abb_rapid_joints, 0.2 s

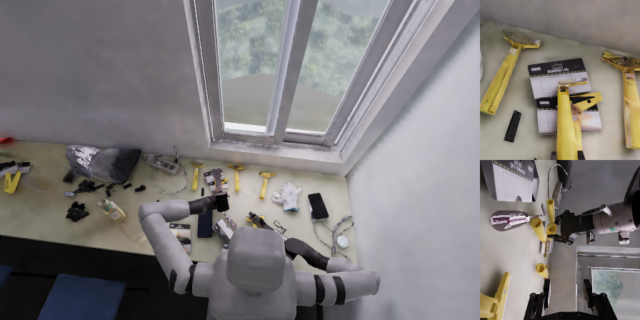R joints 18 51 -74 -109 -53 11 -18, 346 9 102, 61 79 -10, 6 8 99, 43. L joints -77 42 108 -102 -129 -8 68, 484 198 50, 55 18 -82, 31 -95 0, 28. Camera -99 48 1328, 54 3 -84, 8 -100 1
T_ROB_R: MoveAbsJ [17.5,50.8,-73.8,-109.0,-52.6,11.1,-18.5], vmax, fine, tool0;
T_ROB_R: g_MoveTo 43.3;
T_ROB_L: MoveAbsJ [-76.8,41.9,107.8,-102.4,-128.9,-8.3,67.5], vmax, fine, tool0;
T_ROB_L: g_MoveTo 27.8;

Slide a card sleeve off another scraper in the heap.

T_ROB_R: g_MoveTo 43.5;
T_ROB_L: MoveAbsJ [-78.1,42.6,107.2,-104.1,-129.5,-7.9,68.8], vmax, fine, tool0;
T_ROB_L: g_MoveTo 0.0;
